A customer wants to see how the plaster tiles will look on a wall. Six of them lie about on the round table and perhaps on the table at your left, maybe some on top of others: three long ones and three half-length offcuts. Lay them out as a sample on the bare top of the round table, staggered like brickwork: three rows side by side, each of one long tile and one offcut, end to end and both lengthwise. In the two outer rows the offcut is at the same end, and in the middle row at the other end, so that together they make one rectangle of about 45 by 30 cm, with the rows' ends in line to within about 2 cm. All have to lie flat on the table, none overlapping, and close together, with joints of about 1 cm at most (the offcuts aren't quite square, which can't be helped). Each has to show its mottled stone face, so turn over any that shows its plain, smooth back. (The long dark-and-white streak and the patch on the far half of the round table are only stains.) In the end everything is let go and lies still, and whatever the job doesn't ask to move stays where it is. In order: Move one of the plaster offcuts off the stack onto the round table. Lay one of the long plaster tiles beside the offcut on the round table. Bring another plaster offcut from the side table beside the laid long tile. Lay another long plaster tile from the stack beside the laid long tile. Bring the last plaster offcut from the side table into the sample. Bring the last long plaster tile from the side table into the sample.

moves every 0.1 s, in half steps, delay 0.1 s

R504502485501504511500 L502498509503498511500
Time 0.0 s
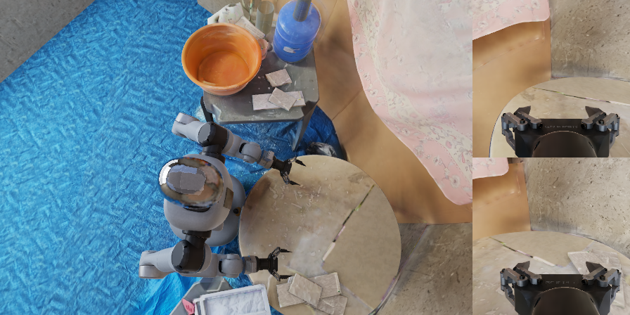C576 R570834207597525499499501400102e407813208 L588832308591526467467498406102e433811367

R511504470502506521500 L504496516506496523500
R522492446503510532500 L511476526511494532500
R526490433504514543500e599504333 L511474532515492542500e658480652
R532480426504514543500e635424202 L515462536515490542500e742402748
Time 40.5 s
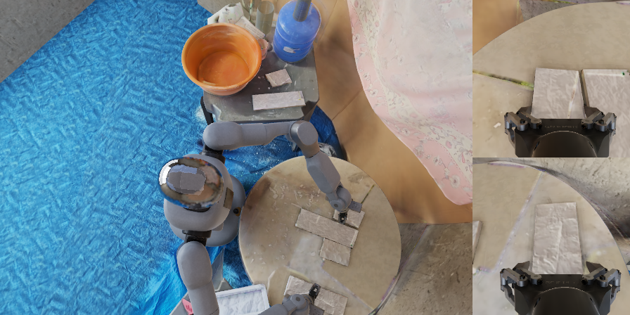C576 R602864163551586491465511407103e487760140 L650868263545587480459500409096e565764345

L501516502
L500510500500502500514e503492490
L499506502502502499507e504488493
L503498503502500499506
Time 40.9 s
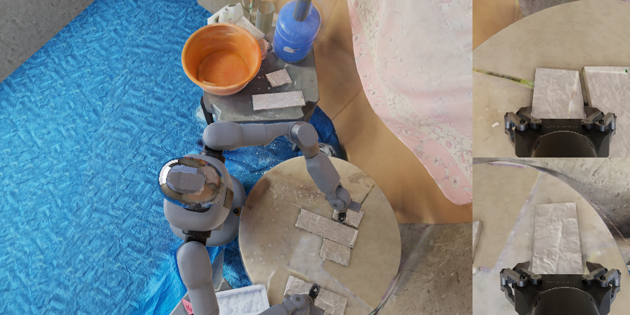C576 R602864163551586491465511407103e487760140 L651870263545587480459500409098e565764345

hold
L498506501
L498506501
L498504501
L498500499488500505500
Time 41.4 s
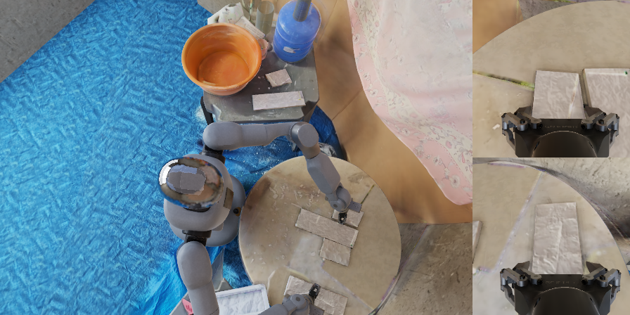C576 R602864163551586491465511407103e487760140 L651869263545587480459500409101e565763344

L499494496476500512500
L502492499481498509500
L503492490491498504500
L495496482493500502500e504486493
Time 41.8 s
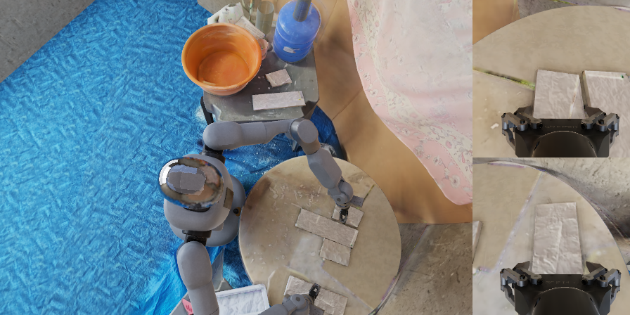C576 R602864163551586491465511407103e487760140 L651869263541586471459489409101e564763348

L494498484e505482489
L494498484
L492498479
L490498478
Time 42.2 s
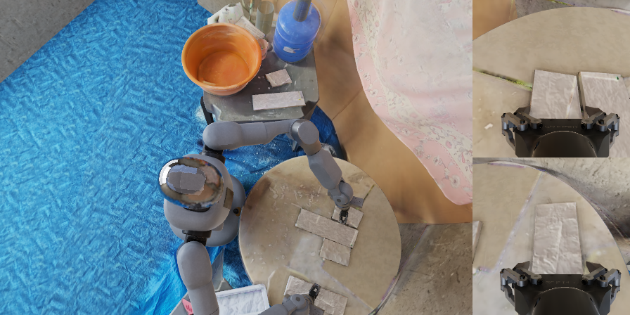C576 R602864163551586491465511407103e487760140 L650868261540586469460487409102e565761346

L492498483
L496496491e504484493
L500494500e504480495
L501494502
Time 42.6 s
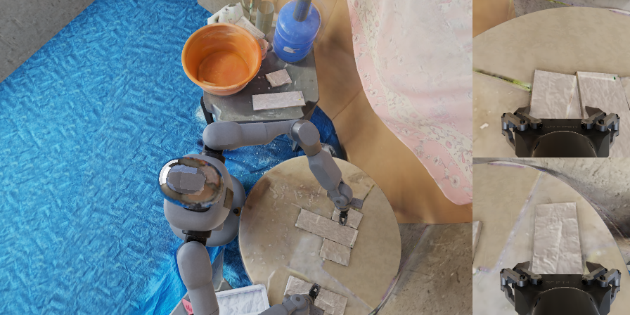C576 R602864163551586491465511407103e487760140 L650868259540586469460486409102e565760345

hold
hold
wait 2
R500506500502498501500
R500512500
